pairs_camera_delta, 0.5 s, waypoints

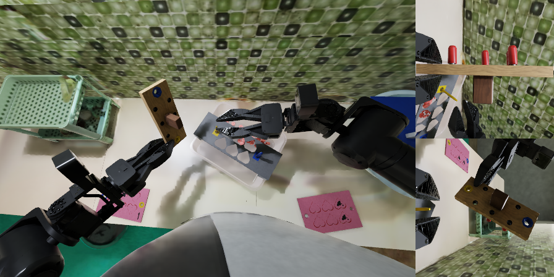R 36 -40 455, -95 3 31, 5 -97 25, 23. L -111 10 445, 62 -61 48, 76 34 -55, 14. Camera 607, -6 -26 -96

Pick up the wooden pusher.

R: position x=+0 y=+0 z=+0 grip=+1 | L: position x=+1 y=-21 z=+28 rotation rx=+13.9 ry=-8.5 rz=+23.7 grip=-14
